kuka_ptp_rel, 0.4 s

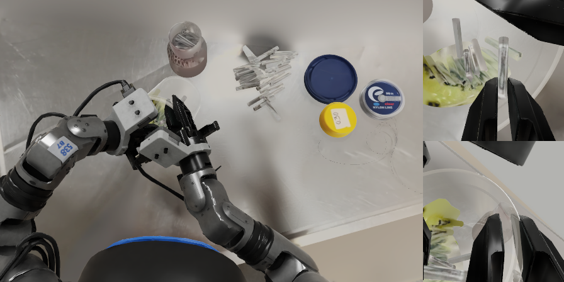R joints -28 -4 48 -18 -22 41 -18, 324 48 143, 93 36 -5, 32 -73 60, 10. L joints -46 57 -24 -18 -48 67 -29, 286 76 87, 26 -62 -74, -84 -52 14, 8. Camera 106 -21 700, 26 0 -96, 2 -100 0

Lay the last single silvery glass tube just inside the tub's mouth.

R: GRIP(0.0)
L: GRIP(22.5)
